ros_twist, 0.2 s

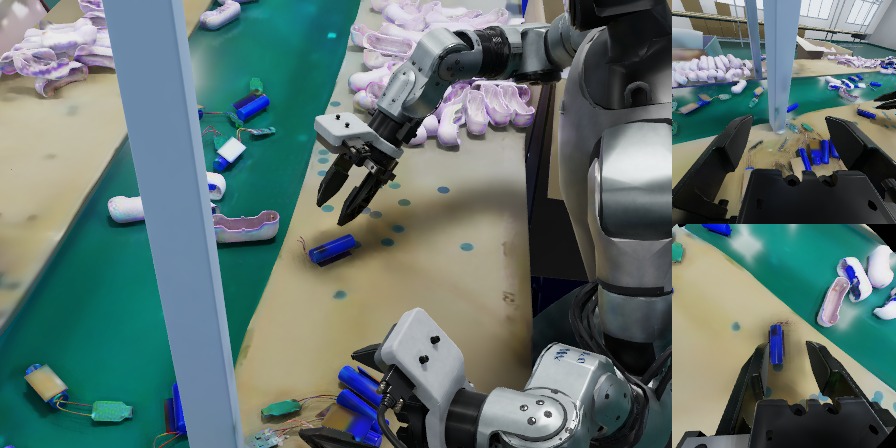R 298 -106 58, 49 45 -75, 67 -74 -1, 41. L 218 289 168, 90 -33 -27, -32 -94 9, 82. Camera 127 783 721, 15 -78 -60, -98 -19 0

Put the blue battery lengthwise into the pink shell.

right_twist: {linear: {x: -0.027, y: 0.002, z: -0.015}, angular: {x: -0.03, y: 0.01, z: 0.05}}
right_gripper: {position: 0.042}
left_twist: {linear: {x: 0.000, y: 0.000, z: 0.000}, angular: {x: 0.00, y: 0.00, z: 0.00}}
left_gripper: {position: 0.082}
